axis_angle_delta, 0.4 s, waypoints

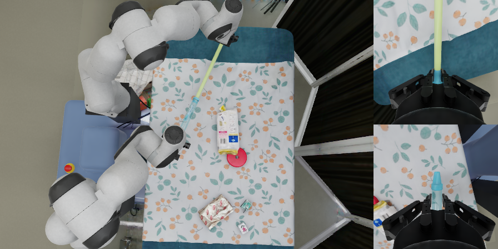R 317 49 76, 0 0 -100, -93 36 0, 28. L 514 558 73, 0 0 -100, -93 36 0, 17. Camera 367 -53 1490, -1 13 -99, 100 6 0

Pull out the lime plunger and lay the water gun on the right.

right position: 0.2 -4.4 0.0; rotation: -0.01 0.05 1.00 2.1; gripper: 0.0
left position: -1.4 -3.9 0.0; rotation: -0.07 0.05 1.00 1.9; gripper: 0.0
